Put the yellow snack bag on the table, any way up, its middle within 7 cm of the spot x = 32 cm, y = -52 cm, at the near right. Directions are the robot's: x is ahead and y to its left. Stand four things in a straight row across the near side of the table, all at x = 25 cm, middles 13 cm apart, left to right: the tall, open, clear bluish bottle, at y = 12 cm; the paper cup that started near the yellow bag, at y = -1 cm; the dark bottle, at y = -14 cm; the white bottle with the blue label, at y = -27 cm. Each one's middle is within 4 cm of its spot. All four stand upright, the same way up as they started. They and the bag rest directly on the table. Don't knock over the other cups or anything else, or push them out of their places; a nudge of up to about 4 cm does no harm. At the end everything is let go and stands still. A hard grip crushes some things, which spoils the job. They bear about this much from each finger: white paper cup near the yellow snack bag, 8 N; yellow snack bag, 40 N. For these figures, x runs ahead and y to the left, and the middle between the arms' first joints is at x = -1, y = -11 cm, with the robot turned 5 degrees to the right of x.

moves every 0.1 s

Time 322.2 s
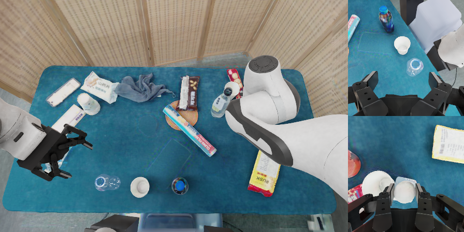C570 R582682315529595491473499404035e564557220 L433643266543587475449500414085e434550172

R501497498 L501502499
R501488498 L501502499
R501475498 L501502499
R501462498 L500501499
R501462498
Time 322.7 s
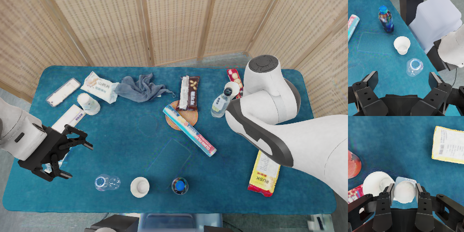C570 R582680315530595491473500404035e564557219 L433643266543587474449500414085e434550172

R500465498
R498473498
R497480498
R496486498
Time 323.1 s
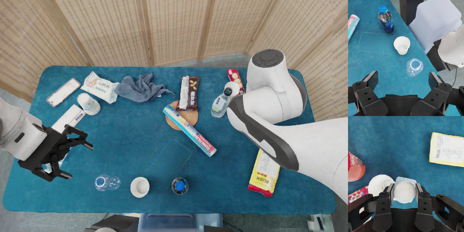C570 R583675314531595491472501404035e563555216 L433643266543587474449500414085e434550172

R497491499
R497495500
R498497500
R498497500
R498497500
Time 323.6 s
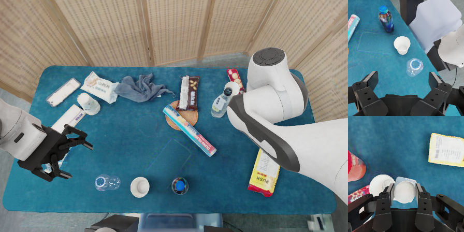C570 R582673314531595491472500404035e563555216 L433643266543587475449500414085e434550172

R498497500
R498497500
R499497501
R500498501
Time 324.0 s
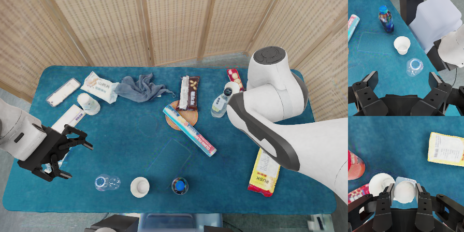C570 R582673314530595491472499404035e563555216 L433643266543587475449500414085e434550172

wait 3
R496499488
R492499476
R486499463
R483500451
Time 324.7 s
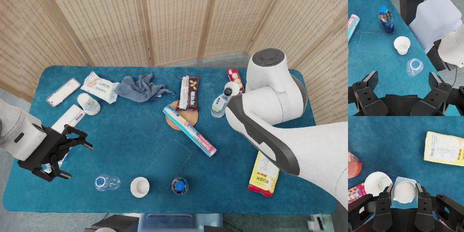C570 R580673310529595490472498404035e562553213 L433643266543587475449500414085e434550172

R481500447
R479500445
R477500447504501499490
R475501448505502499490
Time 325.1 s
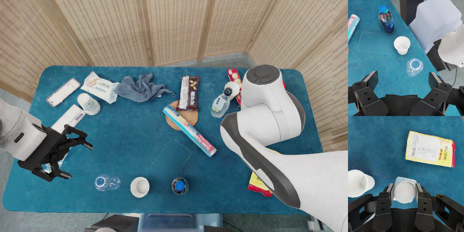C570 R574672296529595488473496404035e559550203 L433643266543587475449500414085e434550172

R479502460505502500490
R477502461505502500490
R475502462504502500490
R471503460504502500490
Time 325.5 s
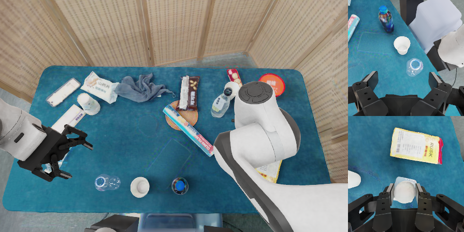C570 R568672285529595488473496404035e556548193 L433643266543587475449500414085e434550172

R475503467504501500490
R473503466505501499490
R471503465505502500490
R467503462505502500490
